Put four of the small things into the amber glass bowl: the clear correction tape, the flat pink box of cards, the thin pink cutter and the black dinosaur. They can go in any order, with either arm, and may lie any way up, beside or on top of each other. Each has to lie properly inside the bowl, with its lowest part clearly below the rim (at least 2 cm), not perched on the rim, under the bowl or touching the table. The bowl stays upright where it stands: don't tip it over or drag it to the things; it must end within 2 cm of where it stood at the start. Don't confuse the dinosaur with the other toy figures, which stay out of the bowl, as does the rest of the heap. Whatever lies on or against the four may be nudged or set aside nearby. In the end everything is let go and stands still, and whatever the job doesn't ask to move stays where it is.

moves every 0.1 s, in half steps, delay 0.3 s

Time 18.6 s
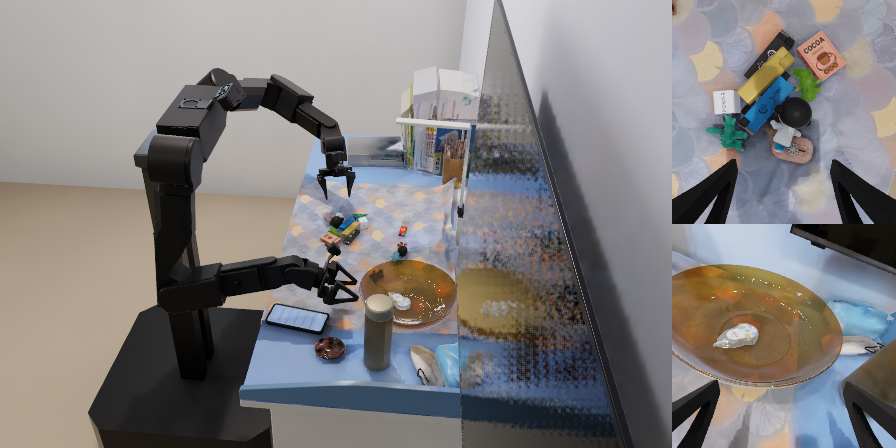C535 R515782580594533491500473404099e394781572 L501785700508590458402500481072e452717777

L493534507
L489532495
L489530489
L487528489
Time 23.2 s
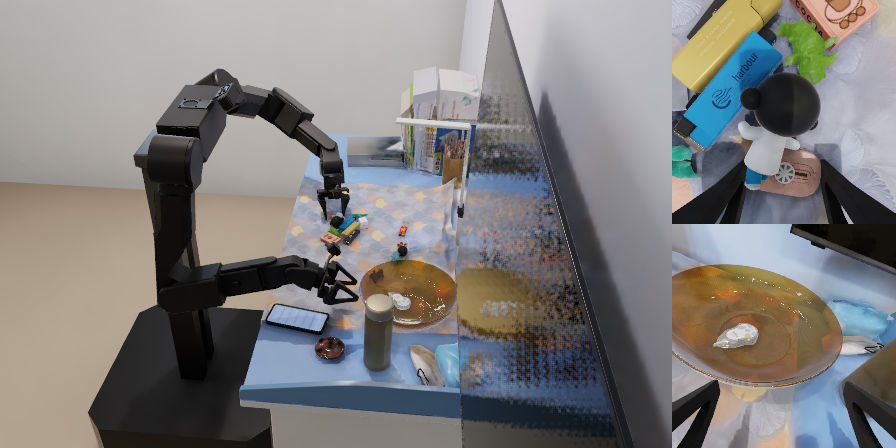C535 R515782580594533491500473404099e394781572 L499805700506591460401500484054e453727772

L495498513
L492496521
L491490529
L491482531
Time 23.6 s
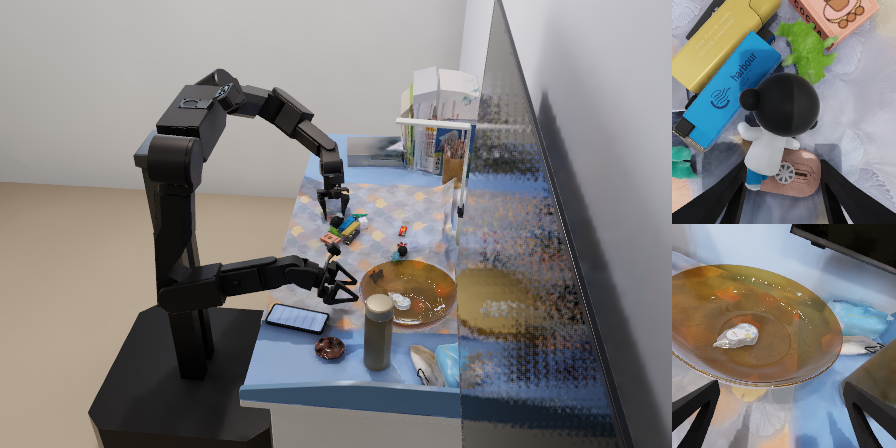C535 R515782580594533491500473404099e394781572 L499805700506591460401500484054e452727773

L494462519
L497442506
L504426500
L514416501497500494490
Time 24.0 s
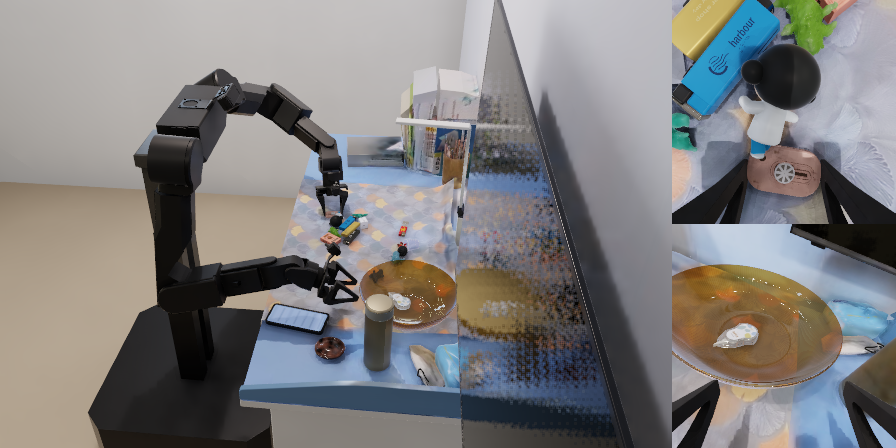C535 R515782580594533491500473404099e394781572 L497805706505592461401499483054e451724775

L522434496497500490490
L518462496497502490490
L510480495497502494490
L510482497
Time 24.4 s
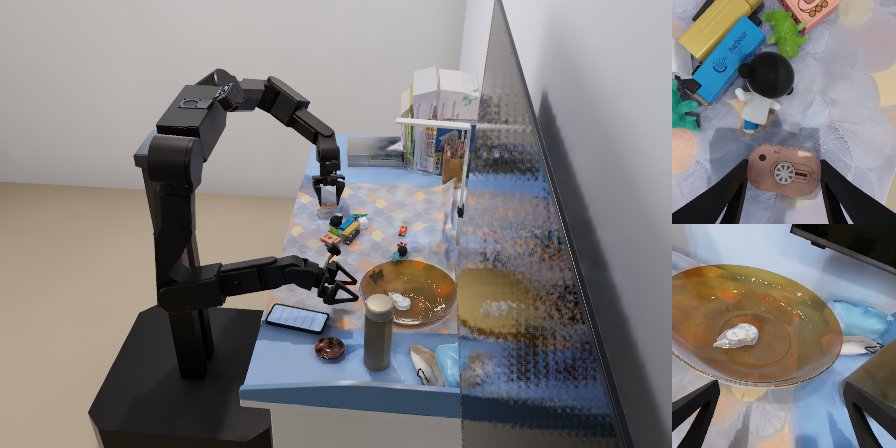C535 R515782580594533491500473404099e394781572 L495795707503592461402496483054e449719778

L512482497
L512482497
L510484499
L508488499
L504494500
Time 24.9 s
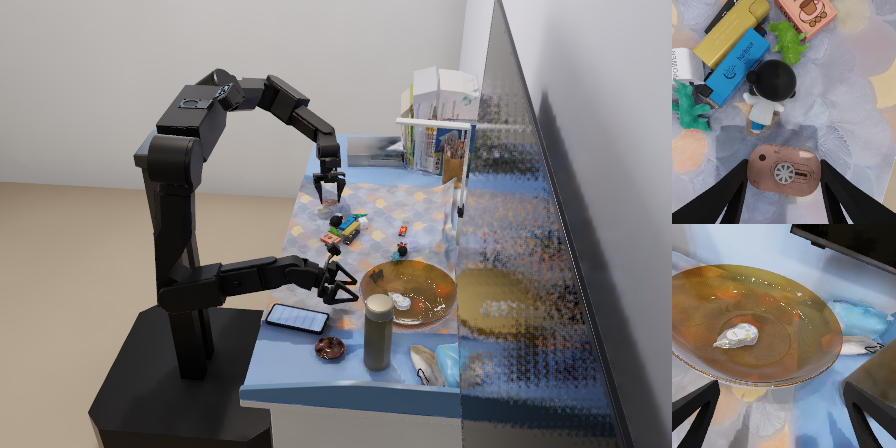C535 R515782580594533491500473404099e394781572 L496794707504592461401497484054e448718778

L504498500
hold
hold
hold
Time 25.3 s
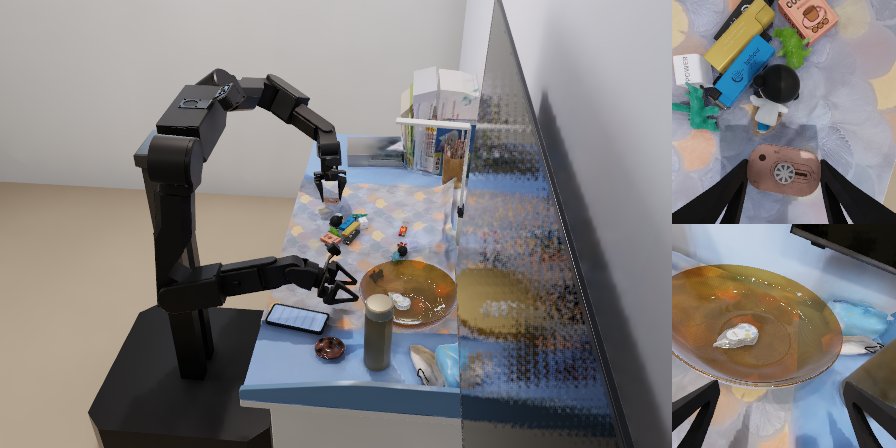C535 R515782580594533491500473404099e394781572 L497792707505592460401499484054e449718778

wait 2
L511494473498496500490
L523488445498494498490
L516488440494498499490
L511488431490500501490
L518488436494496501490
L526484421494494499490
L514488438494498499490
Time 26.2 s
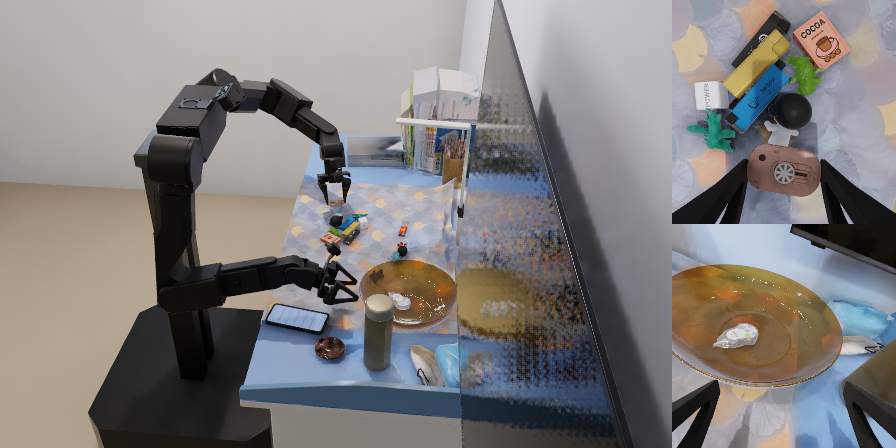C535 R515782580594533491500473404099e394781572 L501790700508591460402500480054e452721775

L510488441494500499490
L518488442496496500490
L524482419492496499490
L514490438494498501490
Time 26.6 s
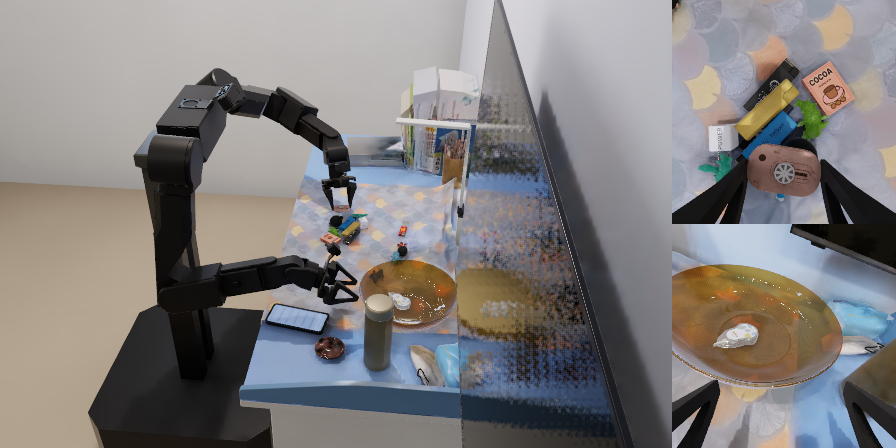C535 R515782580594533491500473404099e394781572 L505788689511591459403500476054e458726770

L511492451496498500490
L521490446496492500490
L524486421494494499490e533540446
L514492440494500501490e522532460
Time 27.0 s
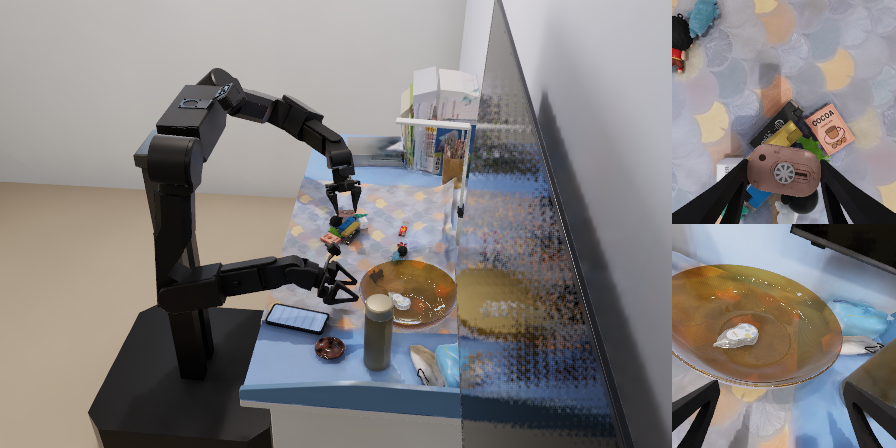C535 R515782580594533491500473404099e394781572 L509786678513590457404501473054e463731764

L515496450494496503490
L523500453498490502490
L528492425494492501490
L514490440
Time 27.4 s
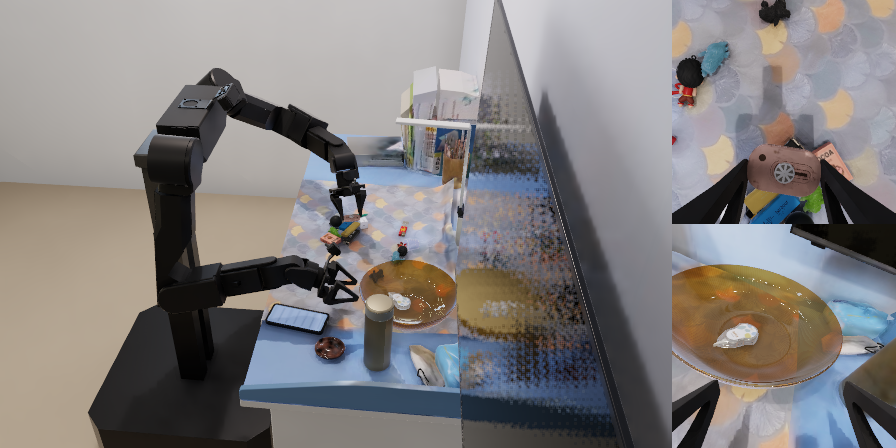C535 R515782580594533491500473404099e394781572 L513783667516588455405501470054e468736756

L517498452498498500490
L525504453500492500490
L528498425496492500490
L508498441
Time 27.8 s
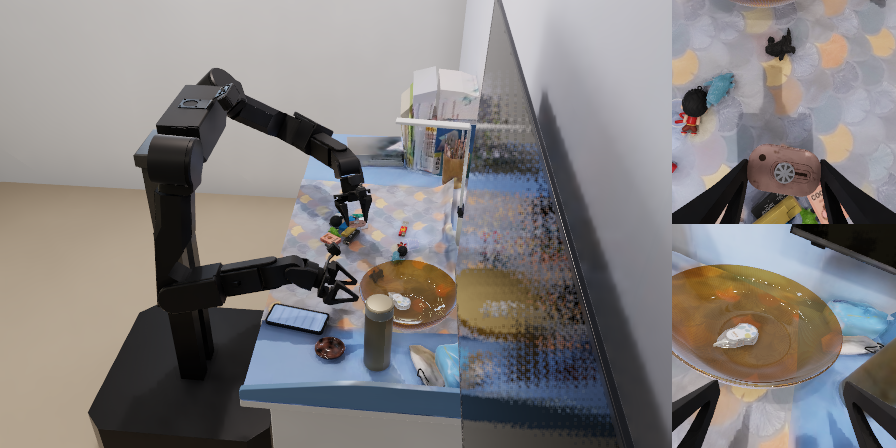C535 R515782580594533491500473404099e394781572 L517781657518587454406501466054e473739748

L513504452498498502490
L523512451500492502490
L527508427498492500490
L506504439
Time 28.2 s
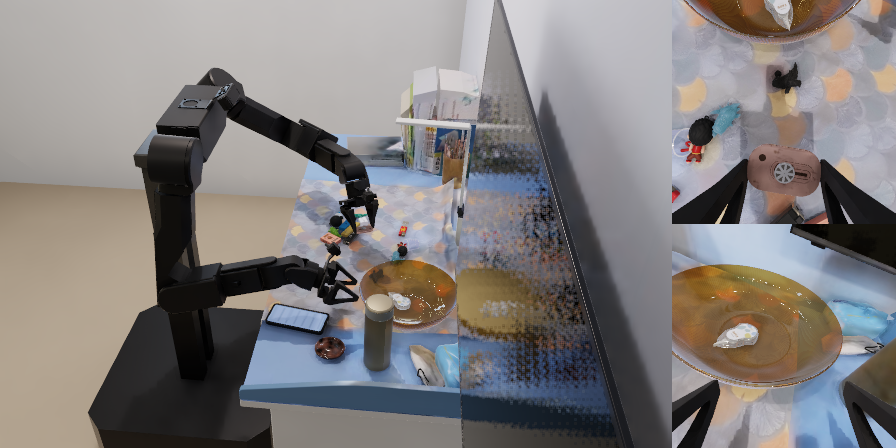C535 R515782580594533491500473404099e394781572 L522779646521585452408501461054e478741739

L509510451500498502490
L523514449500494502490e512514442
L524510425498494502490e518516422
L508504439496498504490
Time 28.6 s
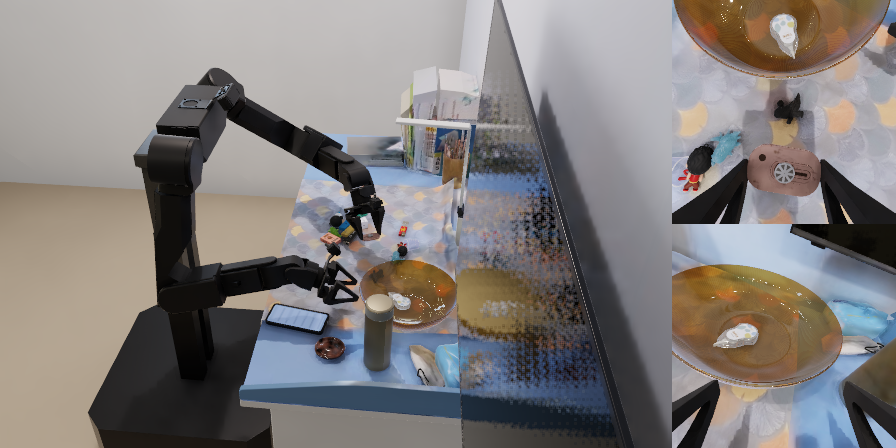C535 R515782580594533491500473404099e394781572 L526778636523584451409501458054e481743730

L515506452498496502490
L530508455500490500490
L527508431498492500490
L506504439
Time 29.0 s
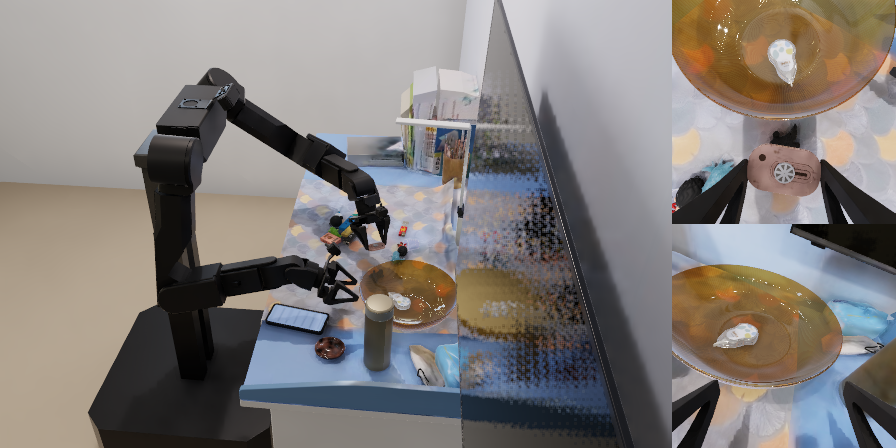C535 R515782580594533491500473404099e394781572 L530779625525584451411501455054e484745718

L511510451500496502490
L523518451502492502490
L525514429500492502490
L506506441
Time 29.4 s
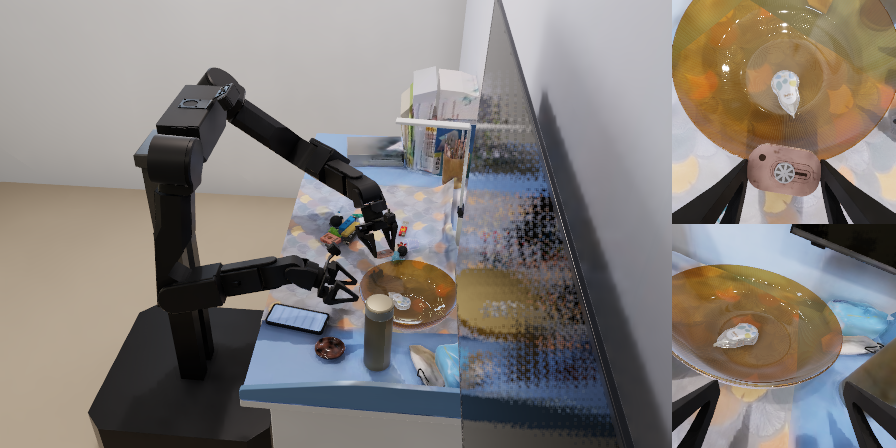C535 R515782580594533491500473404099e394781572 L535778615529582450413501451054e487744708

L509522453500498502490
L522540456500494500490
L525550445502492502490
L506550443502496504490
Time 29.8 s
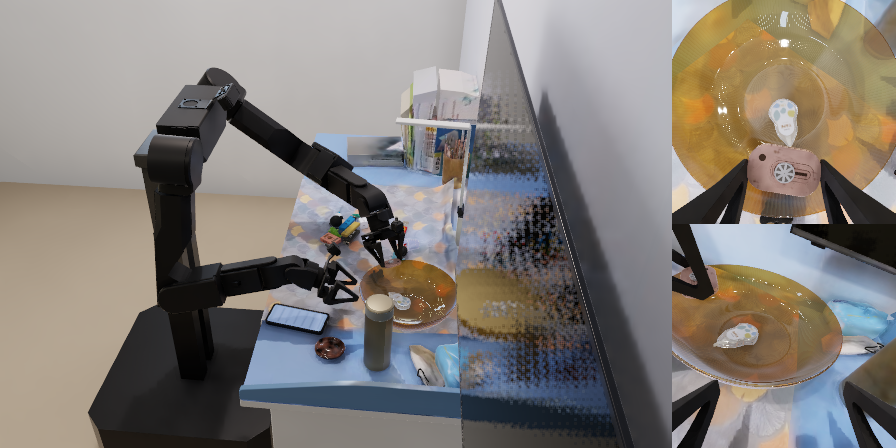C535 R515782580594533491500473404099e394781572 L540778603531581450415500447054e488742696

L502554464502496504490
L505558485504496502490
L503554494506496503490
L495538494504498504490
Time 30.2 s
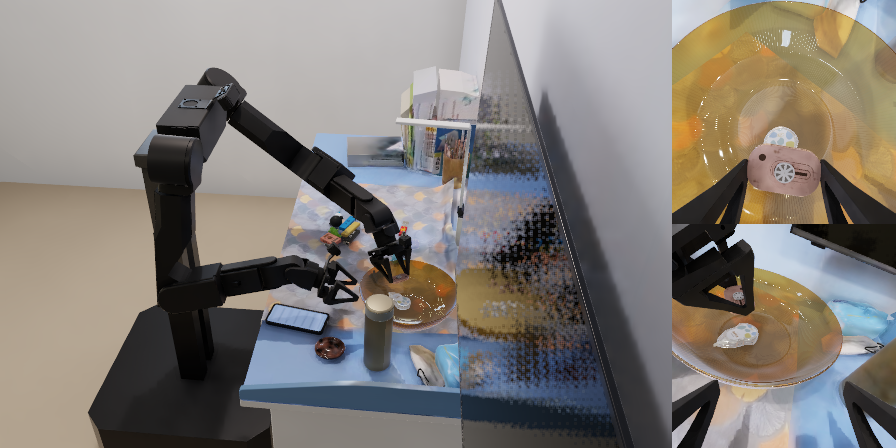C535 R515782580594533491500473404099e394781572 L544784593534579449417499444054e489740686

L491526487
L491526489
L491532493
L489530493
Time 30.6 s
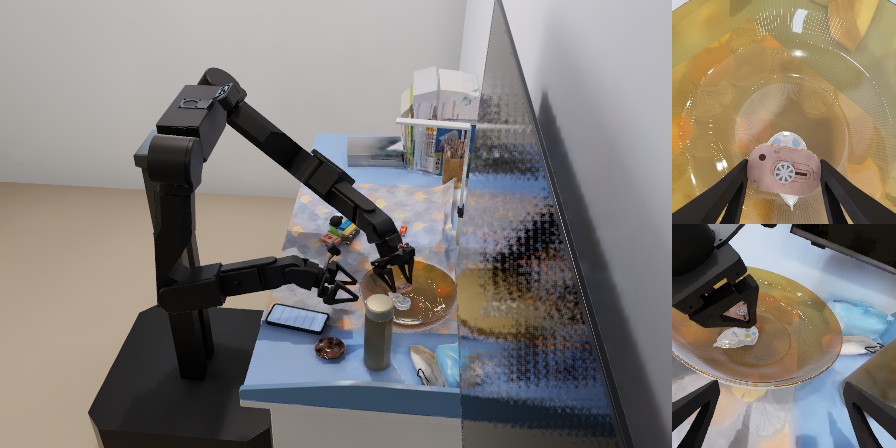C535 R515782580594533491500473404099e394781572 L546791593535580451419500441054e488739681

L489528493
L489528493
L489528493
L487524493e501492488
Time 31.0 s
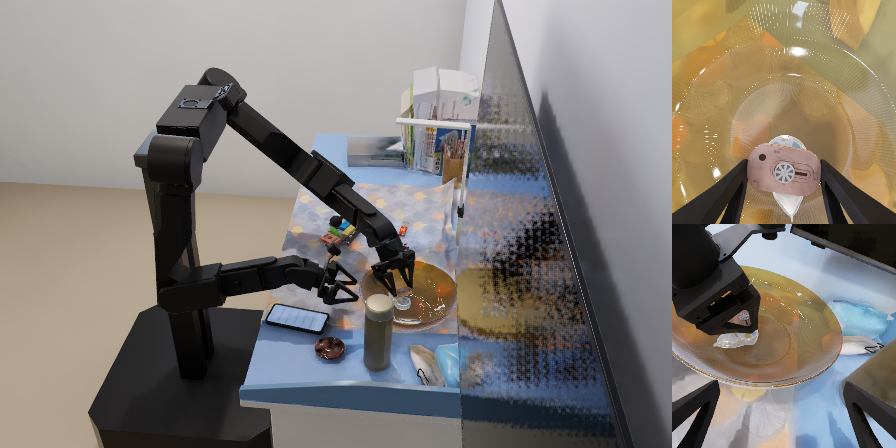C535 R515782580594533491500473404099e394781572 L547794592535580451419500441054e488739679

L487518493502500502516e503492492
L494508497504500500516
L498504498502500500514
L498504496
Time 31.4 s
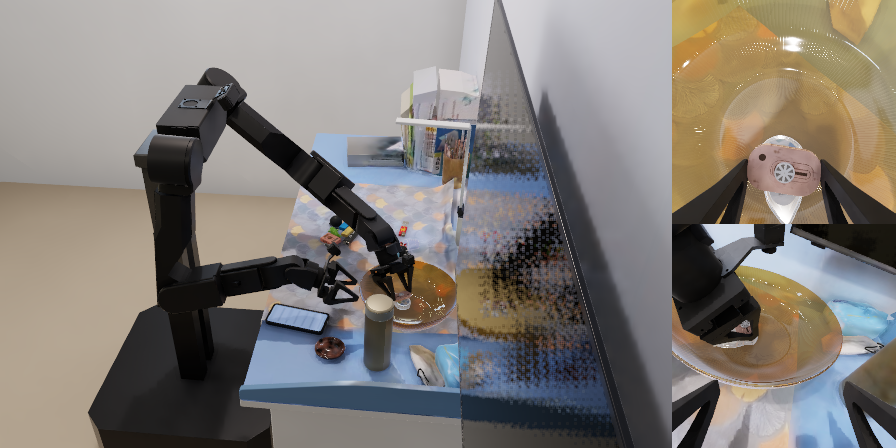C535 R515782580594533491500473404099e394781572 L546797591534580451419499441054e488739678

L496506498
L496504498
L495502494
L495500494
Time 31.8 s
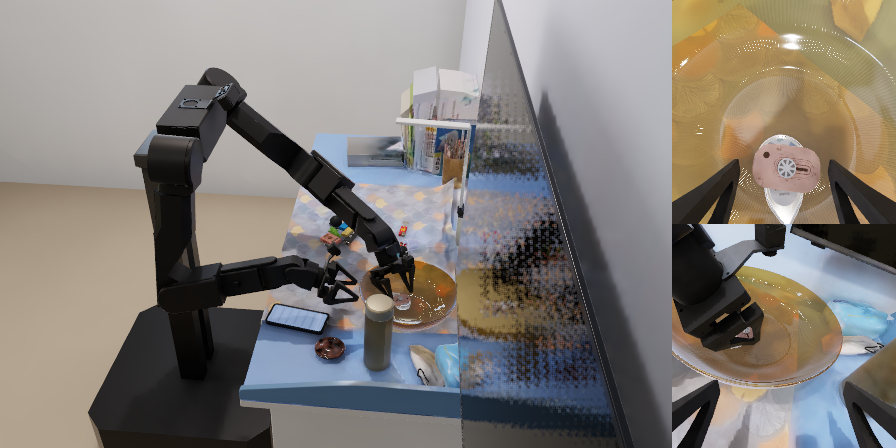C535 R515782580594533491500473404099e394781572 L546798592535580452419500441068e488738678

L496500496
hold
hold
hold
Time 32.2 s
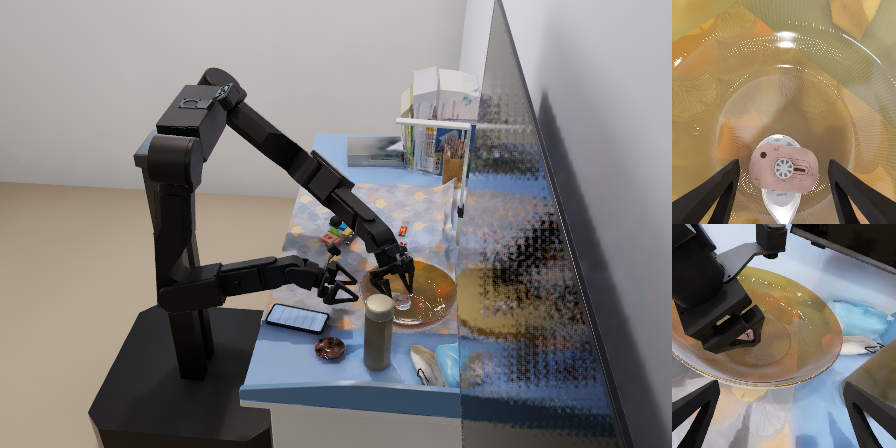C535 R515782580594533491500473404099e394781572 L546798591535580452419500441068e488738677

L500474502
L500446504
L501420508
L504414524
L505418534
L497440547496500498500
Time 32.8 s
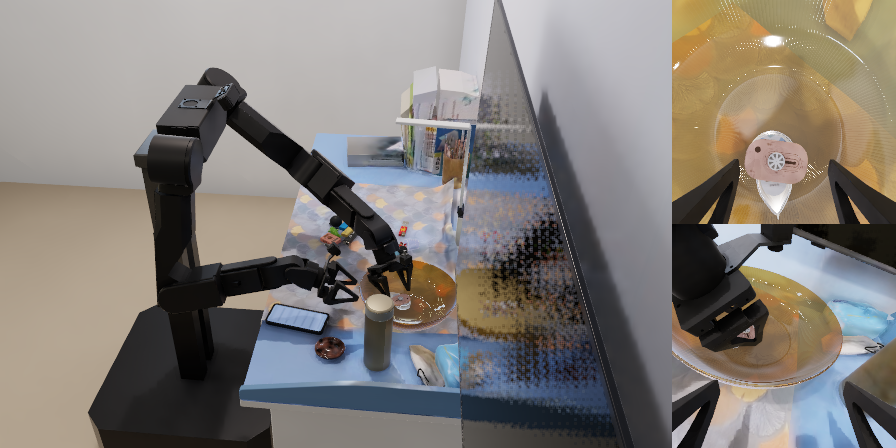C535 R515782580594533491500473404099e394781572 L544793591533582453419500441068e488738679

L490456559498500498500
L487470574500498500500
L491484549
R496500519499496506477 L483500546
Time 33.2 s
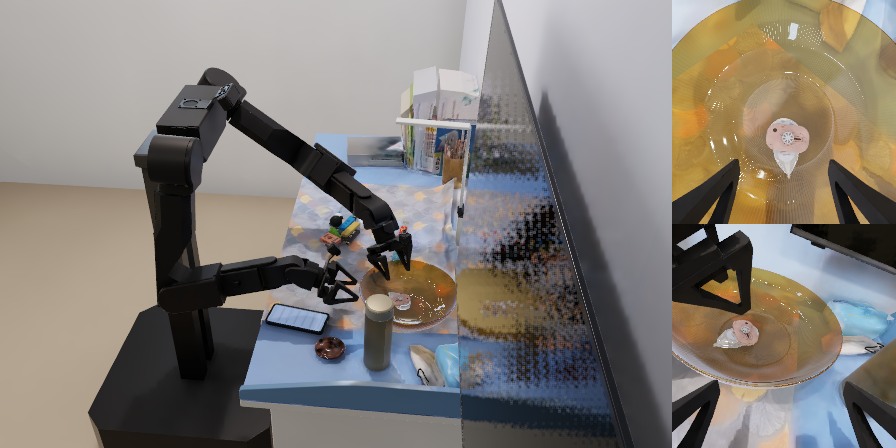C535 R515782580594533491500473404099e394781572 L543781598534582454419500441068e490737689

R490498537499492512477 L474506557498498504500
R489490553499488510489 L476508579501496506500
R494484539498492504500 L492508561
R493488545499490508500 L489500551
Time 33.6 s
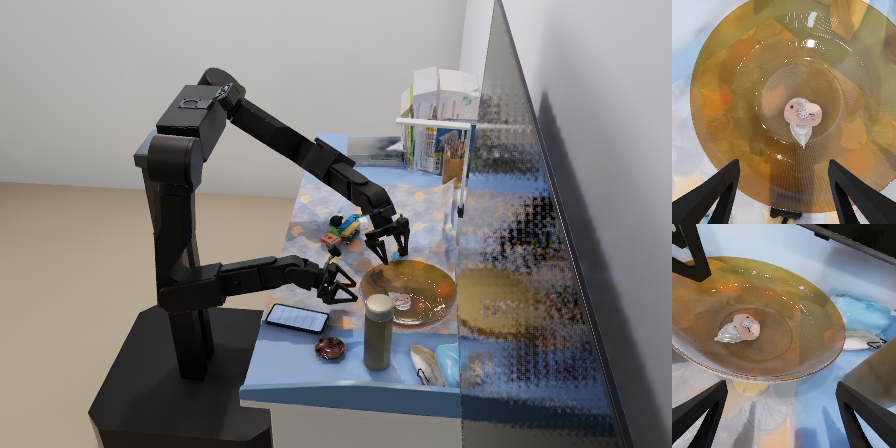C535 R514783581592538492502473404081e394781572 L542777608534582454419501441068e490738700

R488490562497486514500 L477498555500500502500
R490482577499484512500 L474504577502498504500
R497476553500490504500 L488508564
R495478553501490506500 L488504556
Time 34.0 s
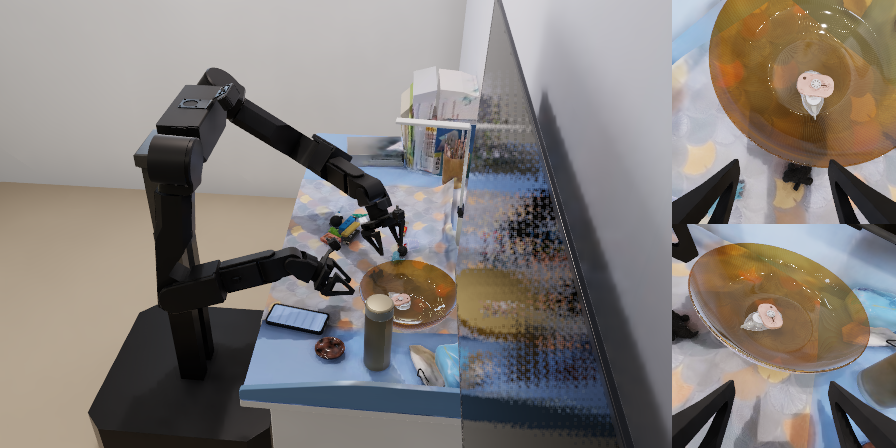C535 R511784589588548497511472405075e395781573 L539777619534583456420500440068e488741711

R490486559497488514500 L478500557500498502500
R492480579499484512500 L476502579502496504500
R498478557502488504500 L488506562
R495482553503490506500 L488502556
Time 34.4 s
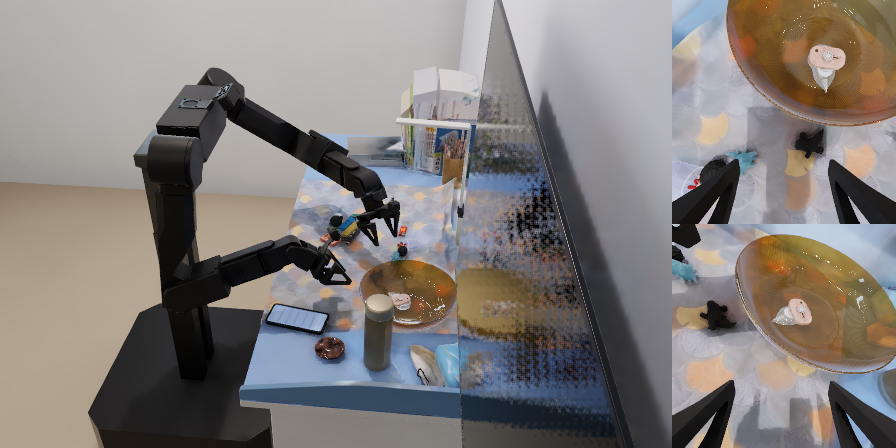C535 R508784599582557502521472406075e398781574 L536777631533584458421500439068e485741721

R488488560499488514500 L480500556500500502500
R490482581501482514500 L476504579502498504500
R498480557503488506500 L488508564502496504500e471506547
R495484553503490508500 L486502556502496502500
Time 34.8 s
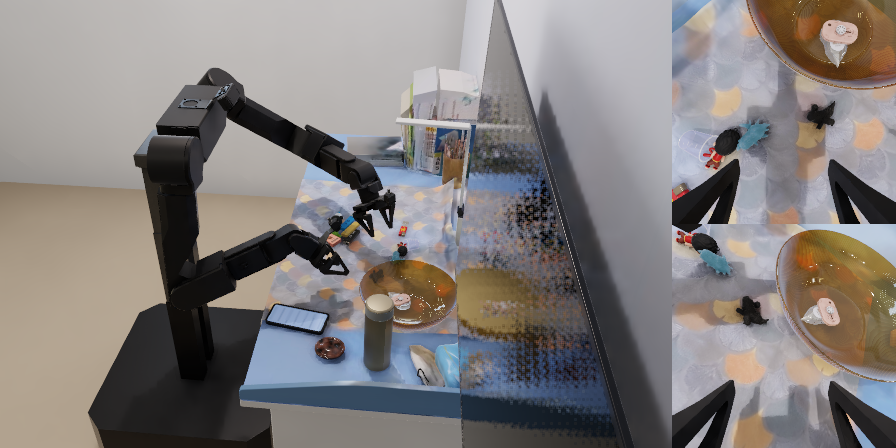C535 R506784608575565506531473409075e402782577 L534777641532585459422500438068e482741730

R486492562500488516500 L478500557
R490484583503482514500 L476502579502498502500
R496486557505488506500 L489506567504496504500
R495492549501490508500 L488502556
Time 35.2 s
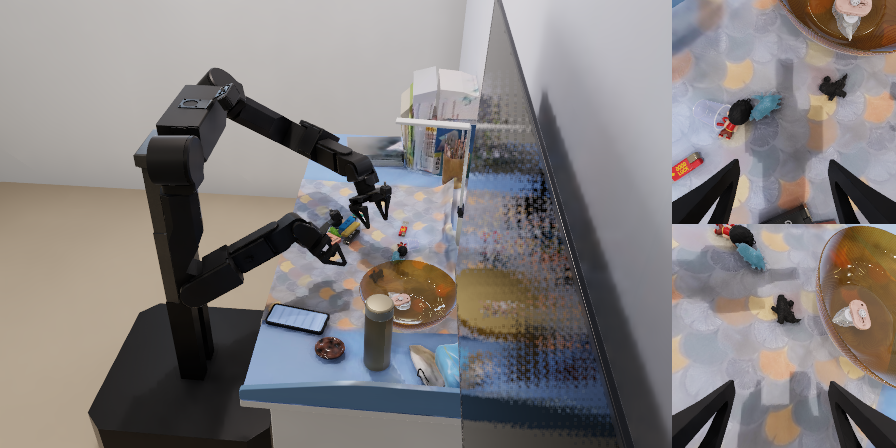C535 R503783618567573510540476412075e407783581 L531777652531587461422499437068e477741739

R486500560498488516500 L479498554500498502500
R488494584502484518500 L476502583504496502500
R496496559503488512500e536496516 L486504564
R495500551501488510500e537494506 L486502556502496502500
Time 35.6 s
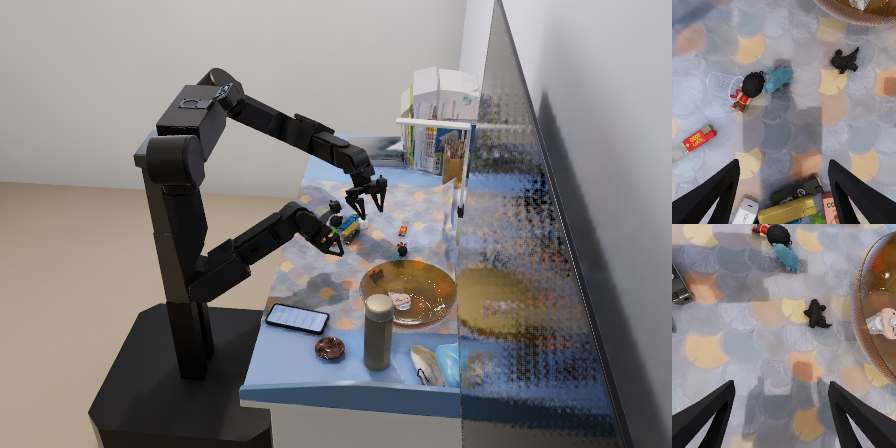C535 R500782628559579514549479415075e412783586 L528777664530588462423499436068e472739748

R489506553496486517500 L480500556
R485508566496484521500 L476504583504496504500
R493508533489486511500e669406364 L487506568506494503500
R495518511477484508500e652398410 L485498552
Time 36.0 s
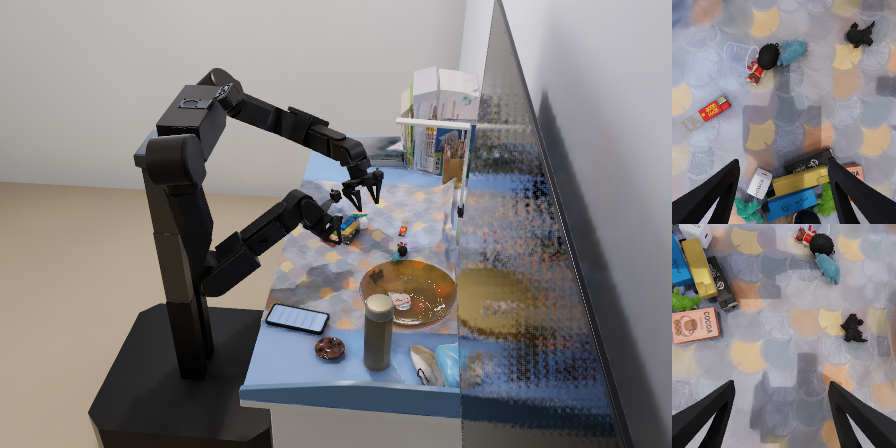C535 R498781641549584521557487419075e421781588 L525777675529589464424499435068e467736757

R480524542488484517500 L477498555500500502500
R480516564490480517500 L475504585506496503500
R494504543497490510500e570450517 L487502566506496501500
R502516542495492507500e551466525 L485500552
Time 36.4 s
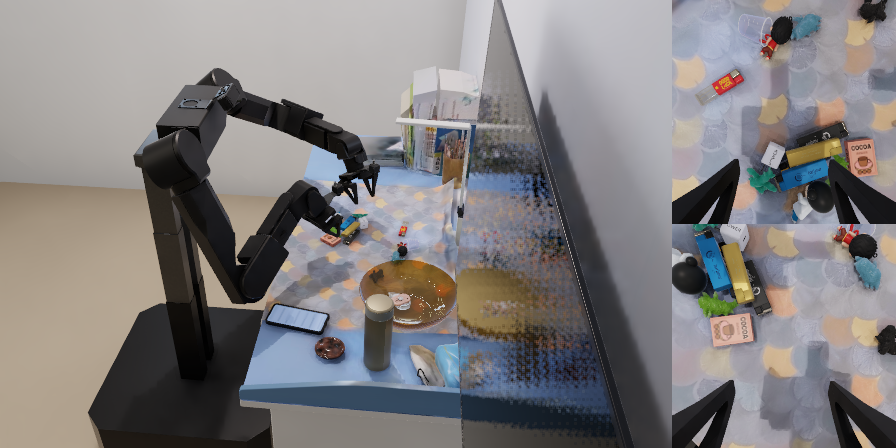C535 R495782650538590523565493424075e448766572 L523777686528589465425498434068e461732764

R497538547495490513500 L479500554500500502500
R498546559495490515500 L477504587506494503500
R498528540497494508500e533478531 L487502566506494501500
R504530520e531472513 L486500556
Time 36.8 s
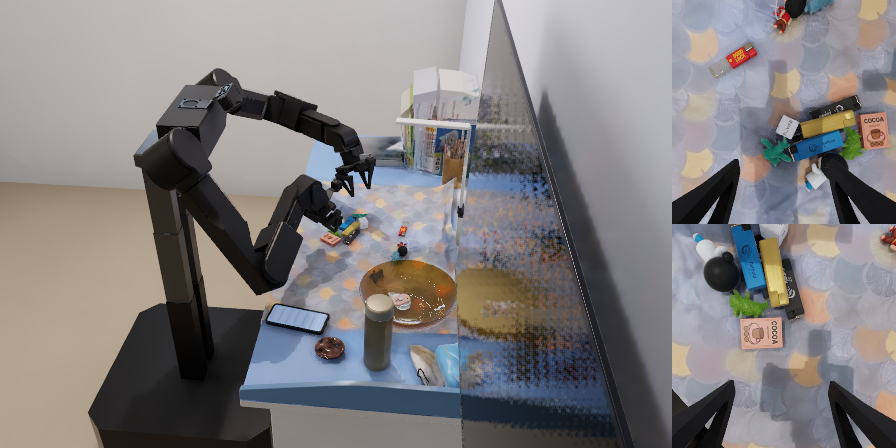C535 R493785659528593524571497430075e461758575 L520777697527590467425498434068e455727771

R513532507 L482502556502500504500
R509544505 L480506582507494505500
R504536504 L489500567506494501500
R497522506e519482504 L489504553504494502500
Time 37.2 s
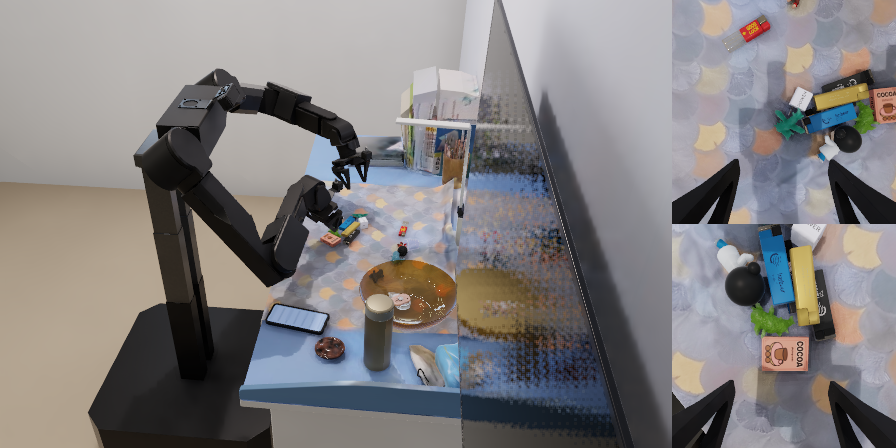C535 R493790667523594525574500433075e465755580 L518776706527591468426499433068e449722776

R489512509e522476504 L488504541
L489506545504496504500
R506494501 L494502543504496502500
L495502533
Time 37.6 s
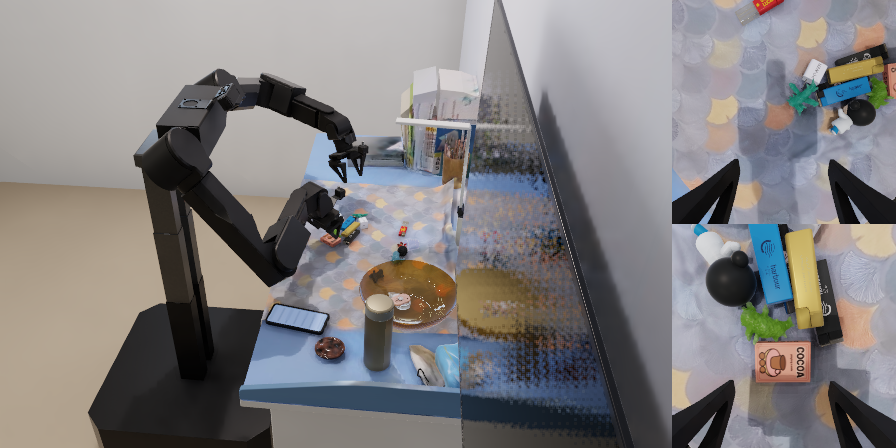C535 R494796667521595524573501432075e466754581 L514776717526592470426499432068e443716781

Re520476500 L493504533
Re524470500 L493504531504496504500
R506496497 L495502531504496504500
L495500529
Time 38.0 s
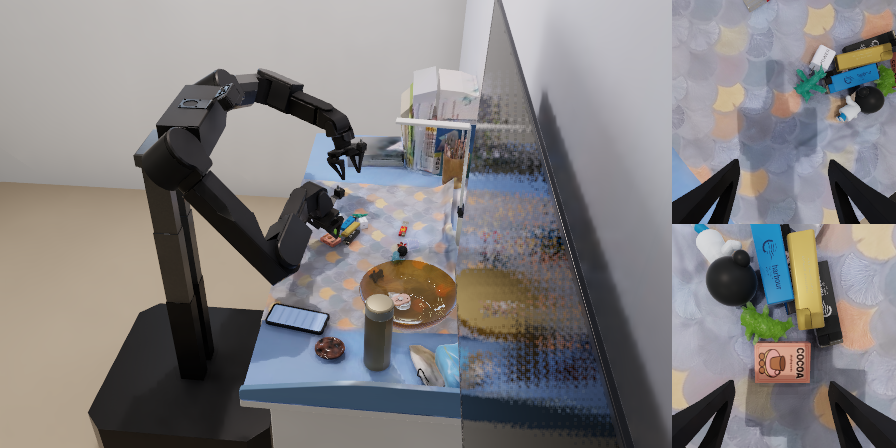C535 R494796668521595524573500432075e468752581 L513776722526592471427499432068e441713783

L497502526
Re514480499 L496502522
Re514482499 L497504514
L497502512
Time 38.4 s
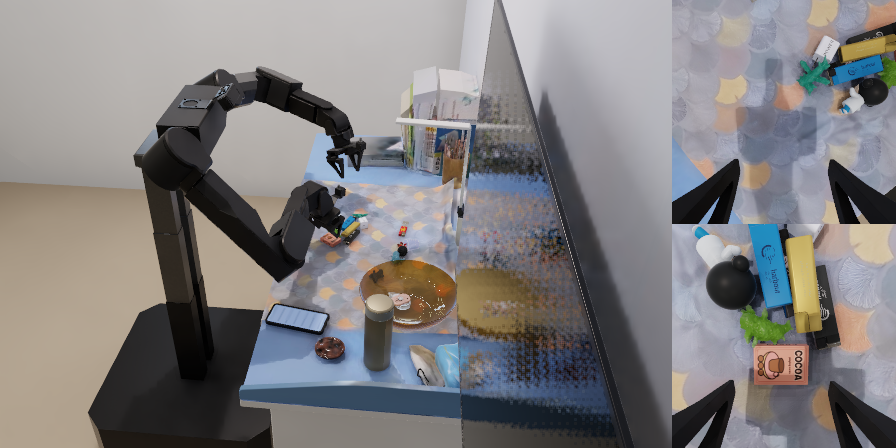C535 R495796668522595523574499433075e471749581 L512776725525593472427499432068e440711783

R502496500 L497502512
L497502512
L497502510
L499500508
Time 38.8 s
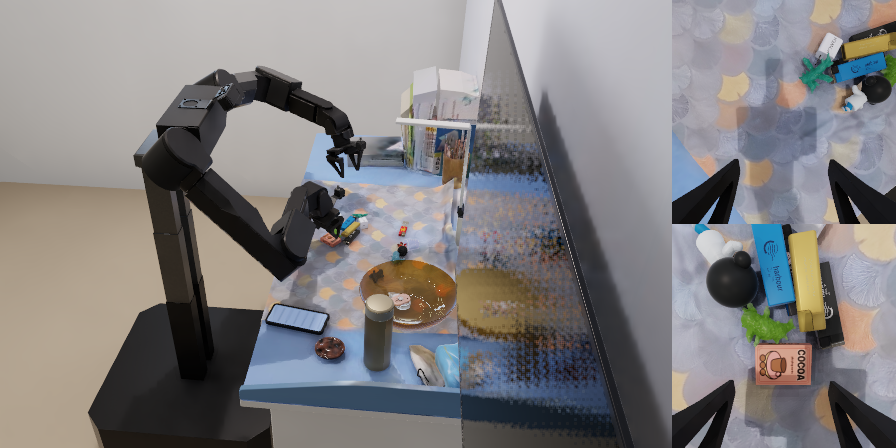C535 R494796668522595523574499433075e472748582 L512776725525593472427499431068e440711783

hold
hold
hold
hold
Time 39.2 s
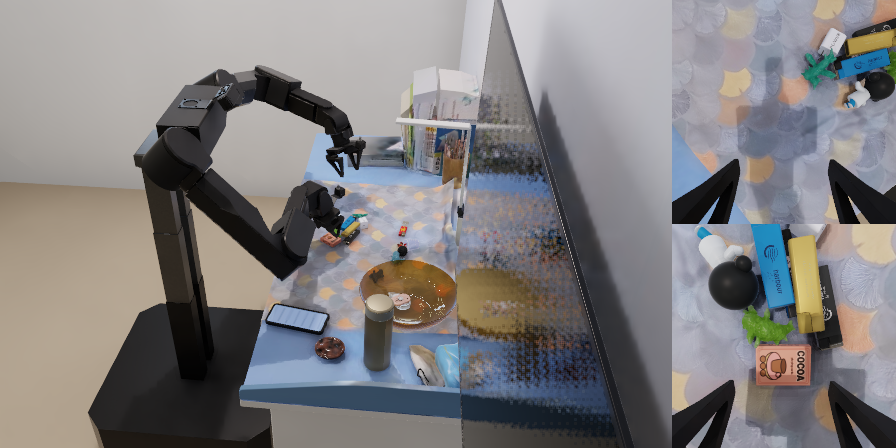C535 R495796668522595523574499433075e472747582 L512777727525593473428499431068e439710784

hold
R504516500500498502507
R506528501500498502507
R510530495
R508532495
R502530500498500502500
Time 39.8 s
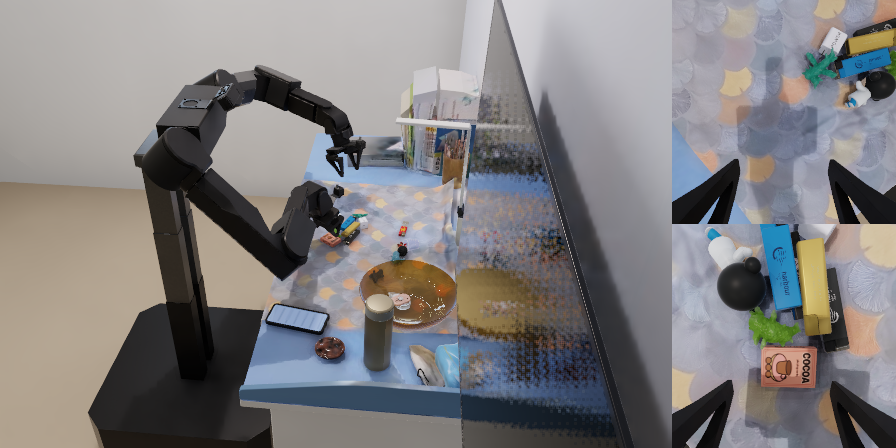C535 R494796669522594525575500434079e472747582 L512777727525593473428499431068e439710784

R498532502e501500508
R496532502e501500510
R500520500
R504514502
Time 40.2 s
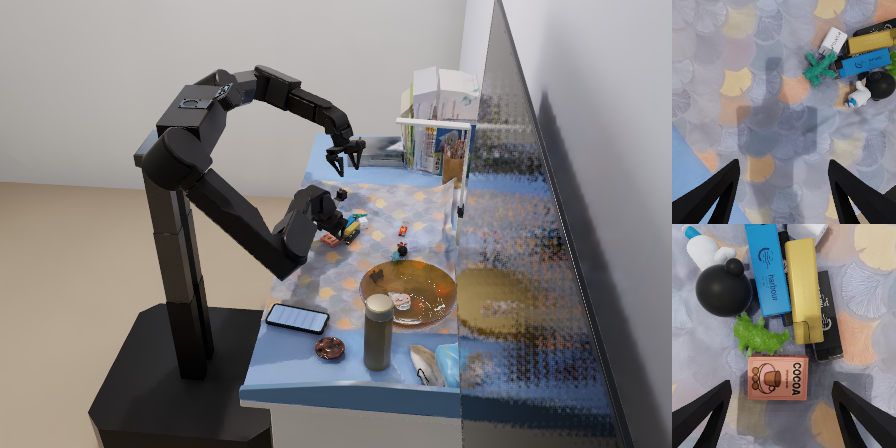C535 R496800669522594525575500434080e472747582 L512777727525593473428499431068e439710784

R503518506
R503520506
R501516506
R497508508
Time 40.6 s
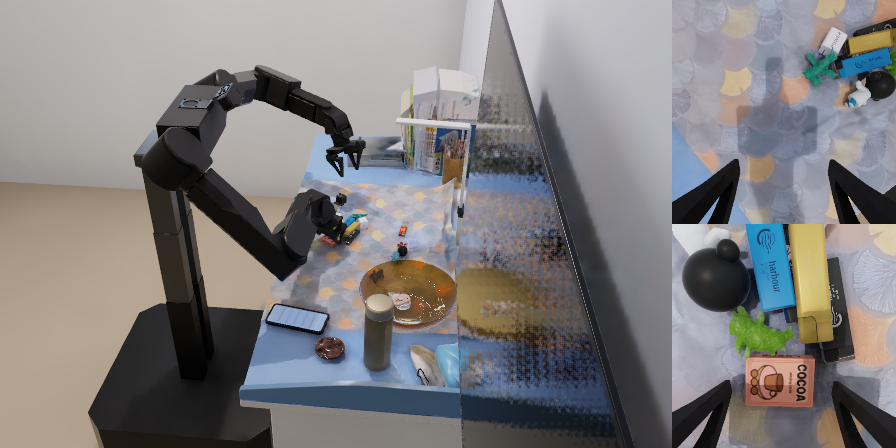C535 R496803668522594525575500434080e472747582 L512777727525593473428499431068e439710784

R495506511
R495506511
R495506511
R493506509
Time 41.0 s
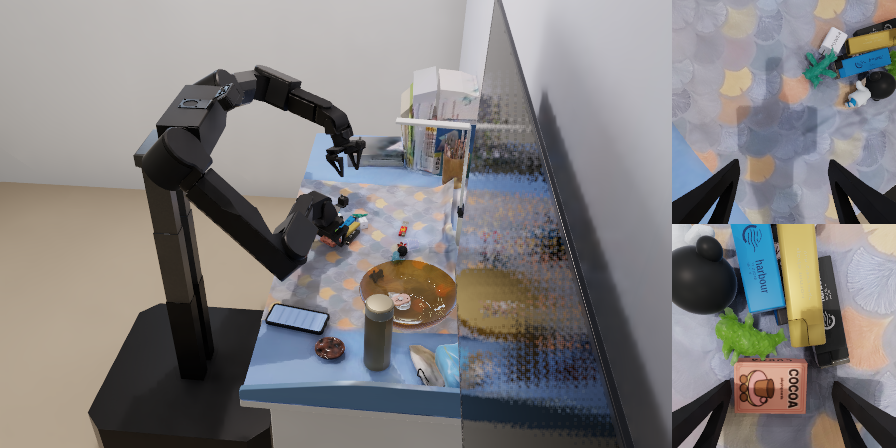C535 R498804668522595524575499434080e472747582 L512777727525593473428499431068e439710784

R492506505
R496504502
hold
hold
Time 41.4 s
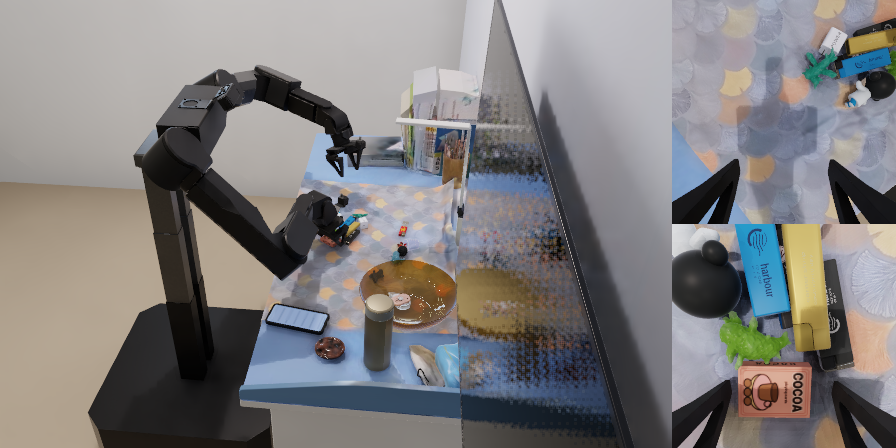C535 R497805669522595524575499434080e472748583 L512777727525593473428499431068e439710784

hold
hold
R500500500500498500460
R500500500500498500460
R502500500500500500460
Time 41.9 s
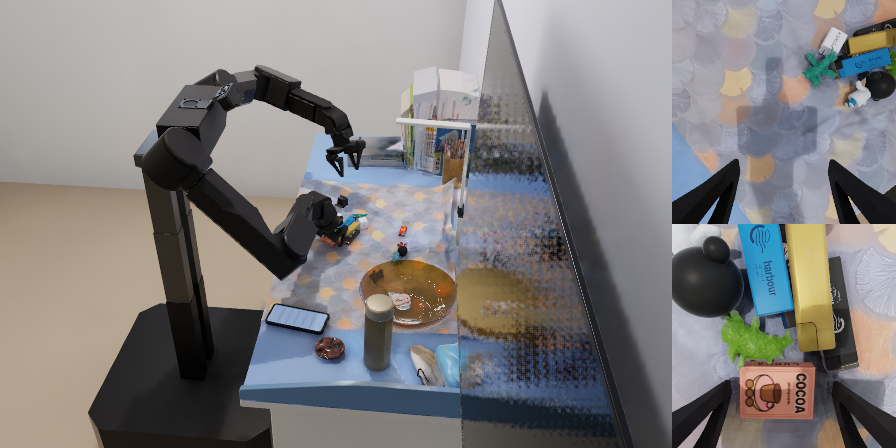C535 R497805669522595524575500434080e472748583 L512777727525593473428499431068e439710784

R502500500500500500460
R502500500500500500460
R502500500500500500460
R502490500
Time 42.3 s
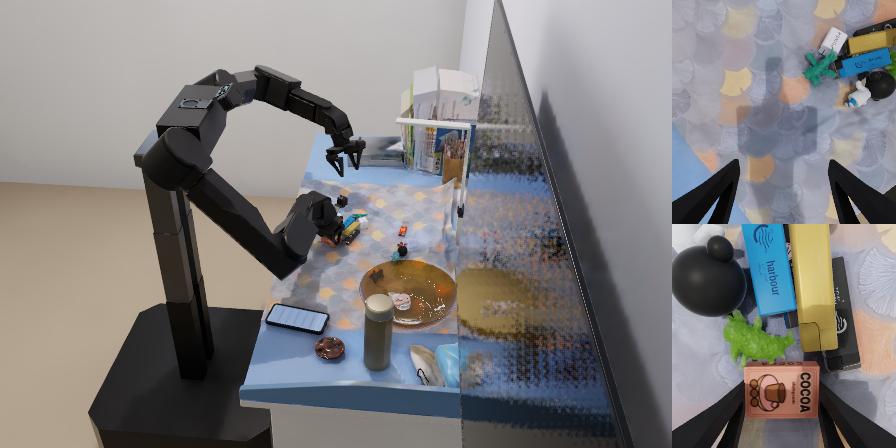C535 R497805669521595524575500434053e472748583 L512777727525593473428499431068e439710784

R502482500
R502458500
R500440500
R507420505
R510414503504500496490
